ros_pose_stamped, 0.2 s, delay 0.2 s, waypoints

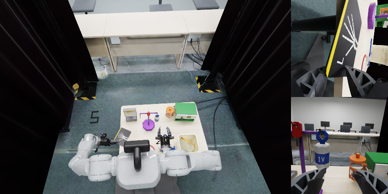R 333 -200 204, 100 -4 -9, -4 -100 1, 52. L 296 226 1, 3 -87 -50, 2 -50 87, 26. Camera -155 -43 1414, 56 -1 -83, -5 -100 -2
right_pose: {position: {x: 0.3329, y: -0.1999, z: 0.2036}, orientation: {x: 0.737, y: -0.011, z: 0.676, w: 0.017}}
right_gripper: {position: 0.0518}
left_pose: {position: {x: 0.2957, y: 0.2258, z: 0.0012}, orientation: {x: 0.865, y: 0.019, z: 0.009, w: 0.501}}
left_gripper: {position: 0.0255}

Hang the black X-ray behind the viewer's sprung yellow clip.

right_pose: {position: {x: 0.3328, y: -0.1993, z: 0.2035}, orientation: {x: 0.738, y: -0.013, z: 0.674, w: 0.015}}
right_gripper: {position: 0.0524}
left_pose: {position: {x: 0.2955, y: 0.2250, z: 0.0025}, orientation: {x: 0.865, y: 0.018, z: 0.009, w: 0.502}}
left_gripper: {position: 0.0000}
